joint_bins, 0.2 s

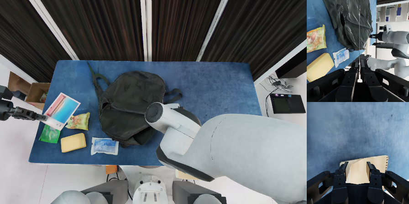R joints 16 6 11 -153 -38 139 18, 334 -150 51, -2 -44 -90, -6 -90 44, 35. L joints 57 20 -9 -117 -31 80 19, 355 435 207, -9 -90 -43, -5 -43 90, 3. Camera 181 -2 840, 37 0 -93, 1 -100 1

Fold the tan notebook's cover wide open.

130 114 130 125 136 113 121 105 124 115 126 112 126 133 130 0
